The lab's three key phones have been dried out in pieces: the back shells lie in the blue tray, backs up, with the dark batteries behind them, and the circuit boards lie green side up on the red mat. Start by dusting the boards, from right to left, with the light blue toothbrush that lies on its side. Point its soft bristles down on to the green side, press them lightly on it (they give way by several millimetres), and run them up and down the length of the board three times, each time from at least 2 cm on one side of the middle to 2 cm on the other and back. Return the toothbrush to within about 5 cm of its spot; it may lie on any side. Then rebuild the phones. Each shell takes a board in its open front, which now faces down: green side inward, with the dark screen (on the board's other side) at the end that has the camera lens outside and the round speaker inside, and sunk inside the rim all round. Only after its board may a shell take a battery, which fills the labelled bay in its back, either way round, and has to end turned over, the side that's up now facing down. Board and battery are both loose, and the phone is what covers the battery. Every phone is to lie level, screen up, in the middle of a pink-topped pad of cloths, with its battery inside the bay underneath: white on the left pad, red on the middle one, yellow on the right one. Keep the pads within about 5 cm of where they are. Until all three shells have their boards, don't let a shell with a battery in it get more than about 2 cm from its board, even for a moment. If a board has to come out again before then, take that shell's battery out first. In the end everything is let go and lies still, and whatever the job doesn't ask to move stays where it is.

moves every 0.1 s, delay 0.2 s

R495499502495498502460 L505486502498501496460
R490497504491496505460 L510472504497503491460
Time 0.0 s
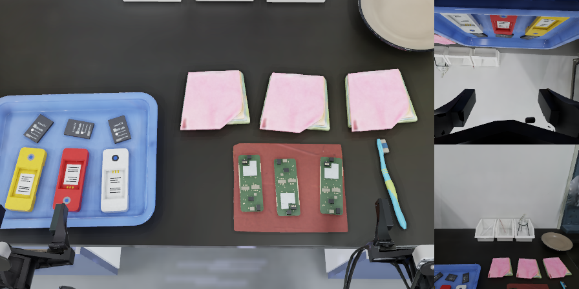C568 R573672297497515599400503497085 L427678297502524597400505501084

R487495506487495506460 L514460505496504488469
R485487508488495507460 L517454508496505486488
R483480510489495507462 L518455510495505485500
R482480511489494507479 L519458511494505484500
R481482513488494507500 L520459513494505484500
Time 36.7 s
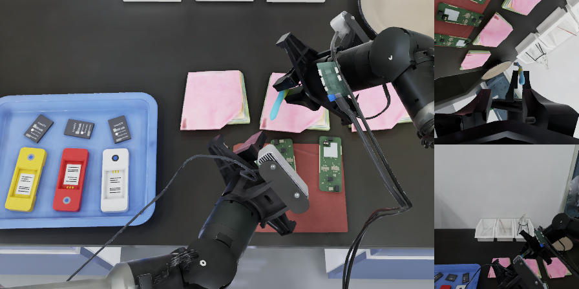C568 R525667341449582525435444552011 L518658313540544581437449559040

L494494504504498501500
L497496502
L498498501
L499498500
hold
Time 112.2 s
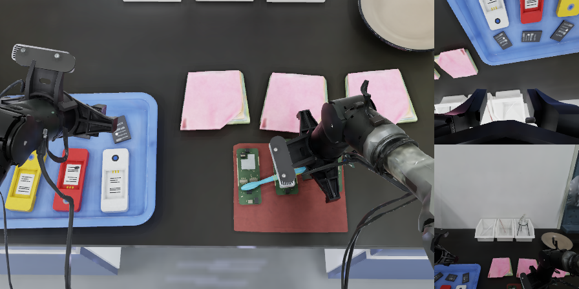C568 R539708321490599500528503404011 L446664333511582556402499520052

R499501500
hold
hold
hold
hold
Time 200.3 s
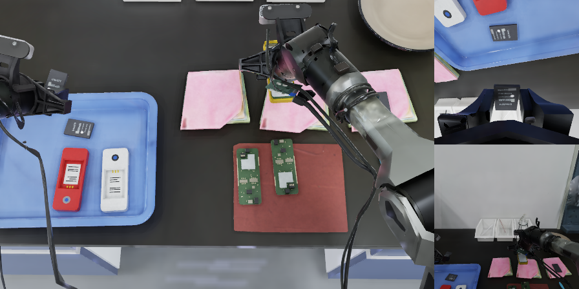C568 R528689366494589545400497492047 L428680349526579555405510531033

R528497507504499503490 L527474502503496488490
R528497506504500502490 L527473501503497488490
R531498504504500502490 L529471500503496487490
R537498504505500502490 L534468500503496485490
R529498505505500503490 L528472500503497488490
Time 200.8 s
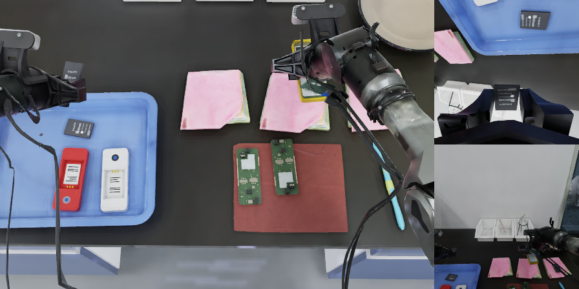C568 R542689366494589546400498490047 L438674350534574557406524524033

R529498503505501502490 L528472499503497487490
R531499501505501502490 L529470497502497486490
R538500500505501501490 L533467496502497484490
R529500502505501502490 L527472497502498487490
R529502501505502501490 L527472496502498487490
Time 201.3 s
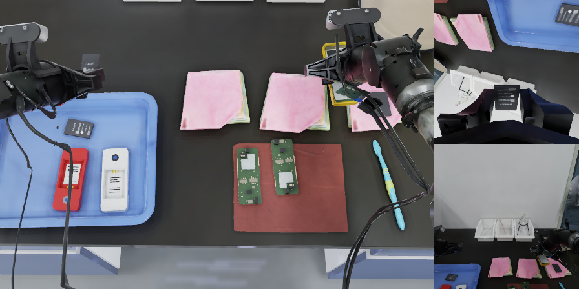C568 R557690364495588547401500490047 L448667349542568559410540518033

R531504499505502501490 L529470494501498485490
R537506497505503501490 L532466492500498483490
R528505499504503501490 L526471494501499486490
R522515500502503502490 L527470492501499486490
R518526501499502502490 L530468490500499485490
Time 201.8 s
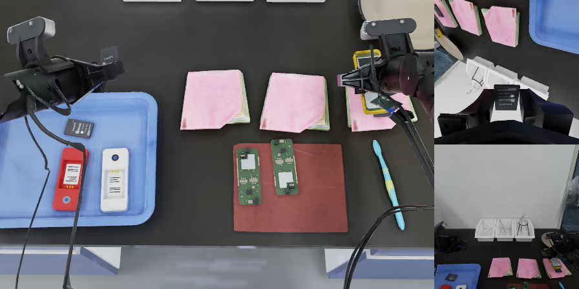C568 R571691361498587548400502491047 L458659347551562560417555513033

R518533500497502502490 L532465488499499483490
R512527502497503502490 L534462486498500481490
R506518503499503502490 L536461484497500479490
R501510505501503503490 L532464485498501481490
R500507505502503503490 L532464482497501481490
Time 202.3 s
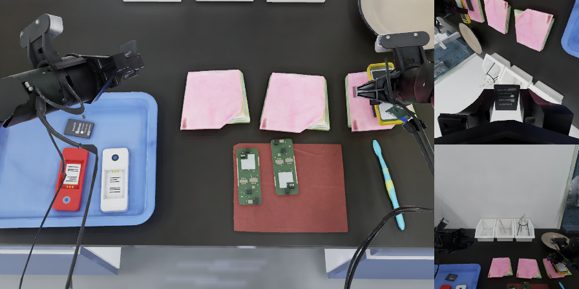C568 R578698359498589545400503491047 L468651343560554559429570508033

R501507505502503502490 L532462480496501481490
R501507505502503502490 L529464481496502482490
R500506504501502502490 L529463479495502481490
R500504502 L530462476495503481490
L527465478496503482490
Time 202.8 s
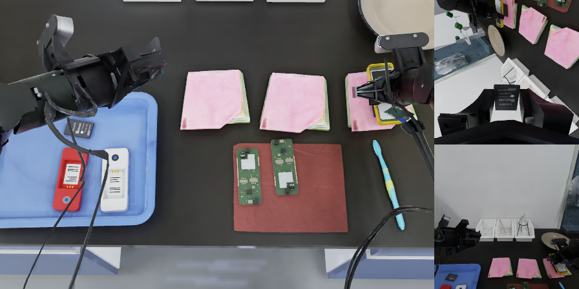C568 R579700359499589546400503492047 L478641337570545556446584501033

L527464476495504482490
L527462474493504481490
L524466475494504483490
L524464473493505482490
L524463470492506481490
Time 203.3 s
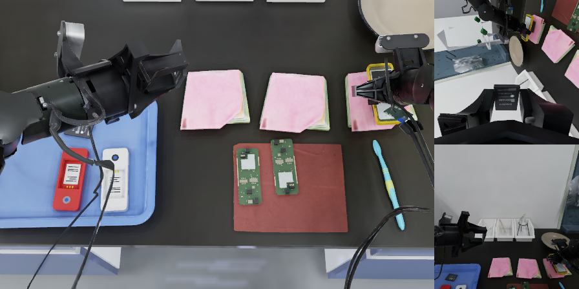C568 R578701360498589546400501493048 L487631329579535551464593493033

L521466473493506483490
L520465471492506483490
L518466472492506484490
L518467472492506484490
L513474479495505488490
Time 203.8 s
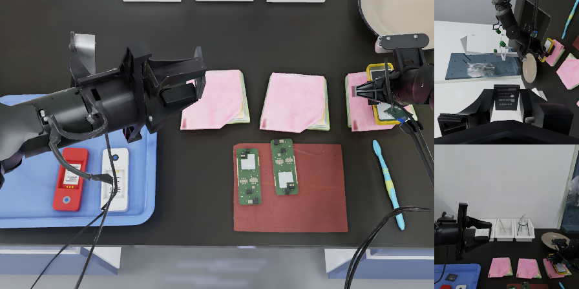C568 R578701360498589546400501493048 L494621320586525544481597484033

L511477481495505489490
L509478483496505490490
L510478482496505490490
L509479483496505491490
L508481484497505492490
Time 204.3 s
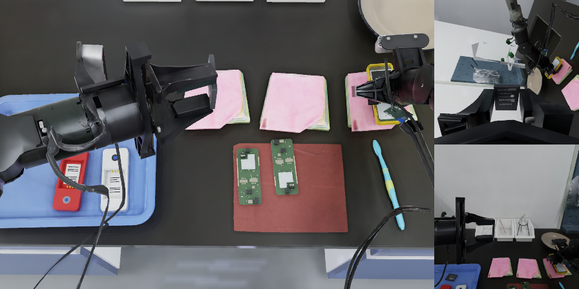C568 R578701360498589546400501493048 L498615314590518539491597476033

L507482486497504492490
L507482486497504492490
L507482486497504492490
L507483488498504493490
L505485490499504494490
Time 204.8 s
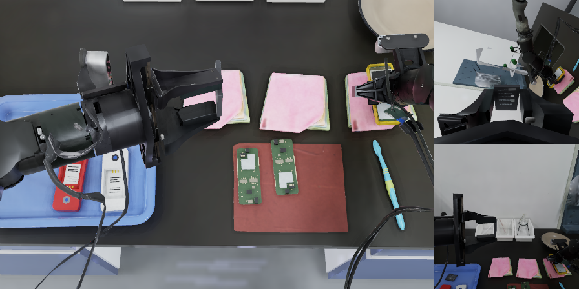C568 R578701360498589546400501493048 L500612310592515536496596472033

L504487492499503495490
L504488493499503495490
L504488493500503495490
L504488493500503496490
L503491494500502497490
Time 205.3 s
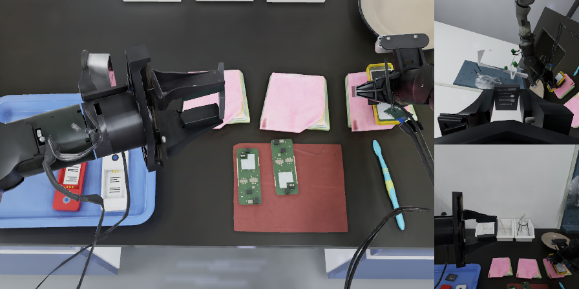C568 R578701360498589546400501493048 L500611309593513535498595470033

L502495496
L501498498
hold
hold
hold
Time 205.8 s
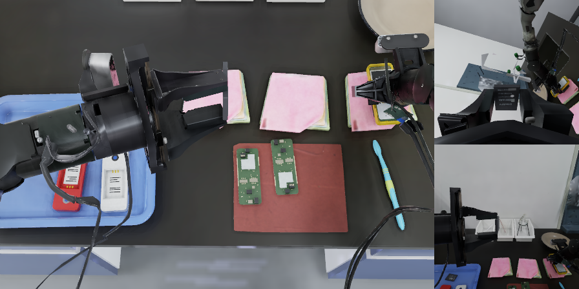C568 R578701360498589546400501493048 L501608308594510533500595470033

R501505501499501501490
R501510502498501501490
R501512502497501501490
R500511503
R500508504499501500490
R500503504
R500502505500501500490
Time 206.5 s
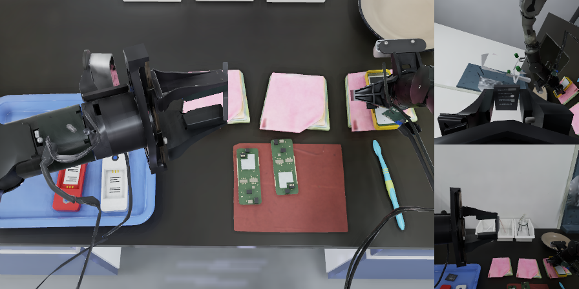C568 R579705359498591542400500494048 L501608308594510533500595469033

R499501505
R499503505500500500490
R499505504
R499503504
R499502503
